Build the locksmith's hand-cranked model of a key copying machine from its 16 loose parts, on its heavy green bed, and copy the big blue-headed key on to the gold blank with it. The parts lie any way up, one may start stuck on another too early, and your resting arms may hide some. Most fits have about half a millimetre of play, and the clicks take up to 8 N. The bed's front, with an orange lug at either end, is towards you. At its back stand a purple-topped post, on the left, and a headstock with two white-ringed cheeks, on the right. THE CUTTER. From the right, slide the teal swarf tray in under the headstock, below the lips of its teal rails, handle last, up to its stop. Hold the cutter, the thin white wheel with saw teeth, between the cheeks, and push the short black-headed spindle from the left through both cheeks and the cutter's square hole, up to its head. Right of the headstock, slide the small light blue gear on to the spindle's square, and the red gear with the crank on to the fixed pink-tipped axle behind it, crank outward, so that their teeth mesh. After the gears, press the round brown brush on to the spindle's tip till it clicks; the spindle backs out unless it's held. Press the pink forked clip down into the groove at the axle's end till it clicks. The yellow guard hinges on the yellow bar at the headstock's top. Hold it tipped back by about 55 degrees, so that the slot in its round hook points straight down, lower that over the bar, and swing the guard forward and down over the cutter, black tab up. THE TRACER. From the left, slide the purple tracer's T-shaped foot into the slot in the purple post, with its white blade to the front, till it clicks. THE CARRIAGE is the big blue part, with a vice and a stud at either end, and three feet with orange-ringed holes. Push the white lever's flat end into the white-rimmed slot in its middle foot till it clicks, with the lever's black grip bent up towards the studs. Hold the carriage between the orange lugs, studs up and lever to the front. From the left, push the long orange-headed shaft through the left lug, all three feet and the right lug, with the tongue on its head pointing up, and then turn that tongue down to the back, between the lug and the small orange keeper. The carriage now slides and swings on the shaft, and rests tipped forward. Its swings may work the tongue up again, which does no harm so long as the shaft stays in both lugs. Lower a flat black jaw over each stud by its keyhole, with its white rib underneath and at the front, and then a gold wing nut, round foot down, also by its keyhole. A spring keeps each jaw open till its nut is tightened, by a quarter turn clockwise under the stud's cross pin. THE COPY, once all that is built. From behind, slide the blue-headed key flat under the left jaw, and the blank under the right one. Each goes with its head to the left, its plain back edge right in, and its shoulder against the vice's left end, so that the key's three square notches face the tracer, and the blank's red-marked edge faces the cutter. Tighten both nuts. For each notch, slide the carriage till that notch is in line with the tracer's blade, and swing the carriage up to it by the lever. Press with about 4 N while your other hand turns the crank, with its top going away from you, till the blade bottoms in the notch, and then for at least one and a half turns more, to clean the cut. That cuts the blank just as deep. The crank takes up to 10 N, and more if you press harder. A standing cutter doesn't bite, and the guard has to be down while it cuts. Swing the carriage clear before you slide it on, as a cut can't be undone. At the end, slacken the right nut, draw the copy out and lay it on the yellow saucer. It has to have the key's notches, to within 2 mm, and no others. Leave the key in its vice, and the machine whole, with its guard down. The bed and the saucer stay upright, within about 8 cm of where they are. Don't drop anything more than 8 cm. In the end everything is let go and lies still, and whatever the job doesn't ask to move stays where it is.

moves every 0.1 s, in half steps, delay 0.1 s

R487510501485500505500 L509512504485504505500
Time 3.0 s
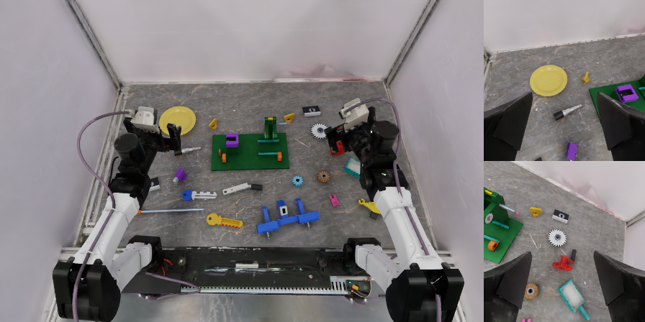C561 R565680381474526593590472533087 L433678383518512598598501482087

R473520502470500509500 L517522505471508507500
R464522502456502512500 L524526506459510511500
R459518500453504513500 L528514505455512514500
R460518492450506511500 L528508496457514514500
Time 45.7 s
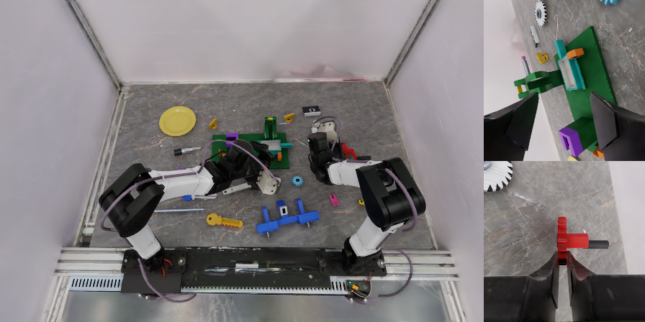C561 R580729383555547569579443476010 L510714371572553544471581449070

R507496505520512500491
R508496501518510499491
R506498501518510499491
R507504499516510498491
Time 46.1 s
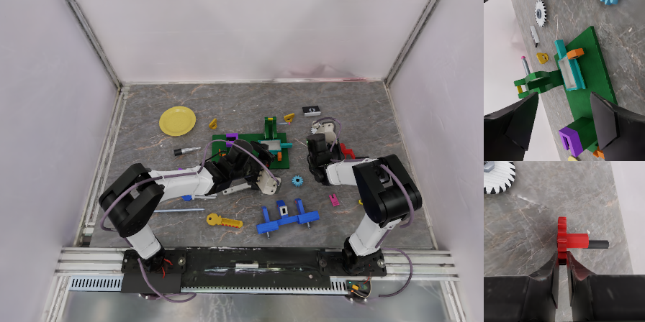C561 R579731383555546570579445475010 L510714371572553544471581449070

R507502499514510497491
R507494499516510498491
R508494497513510499491
R508494497513508499491
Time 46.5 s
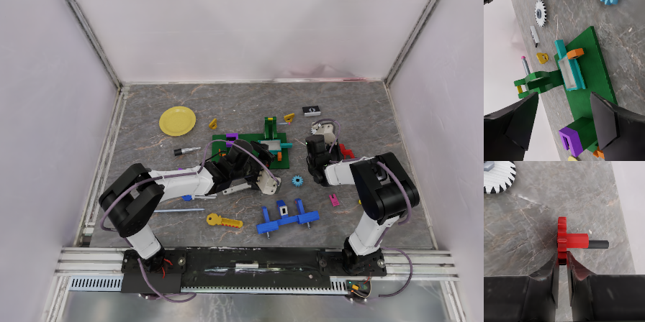C561 R579732384555545570579445473010 L510714371572553544471581449070

R508494497512508498491
R508494497512508498491
R507492499512508498491
R505492498509506499491
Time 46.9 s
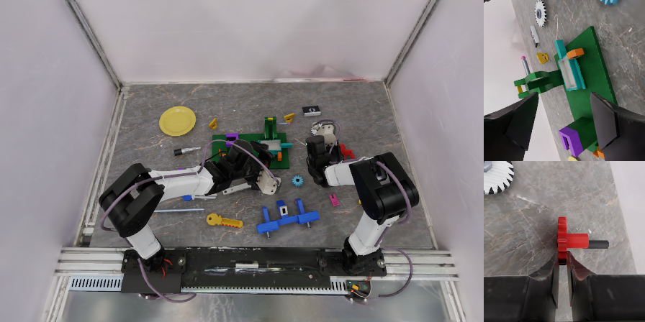C561 R580732383557544570578445471010 L510714371572553544471581449070

R504492502507504499491
R501492503
R500494504
hold
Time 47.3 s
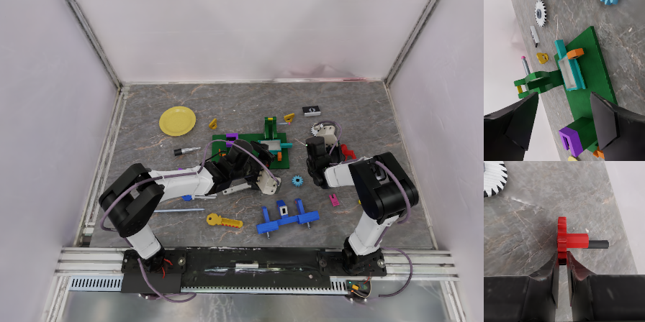C561 R580732383559541570577446467010 L510714371572553544471581449070

hold
hold
hold
R500502500498498499517
R498502499498498499517
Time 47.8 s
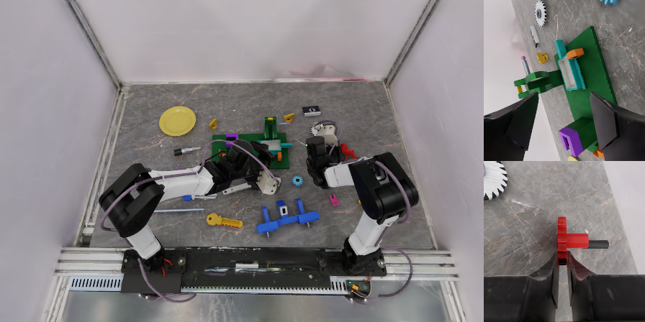C561 R580731383559540570577446467010 L510714371572553544471581449070

R500502500498500499516
hold
hold
hold
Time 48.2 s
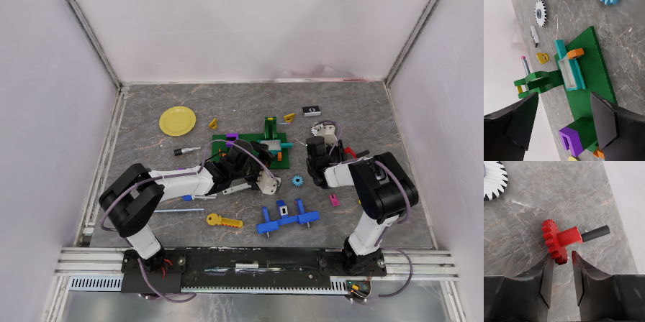C561 R580731383559540570577446466026 L510714371572553544471581449070

hold
hold
hold
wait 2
R488484488 L482502516494498504475
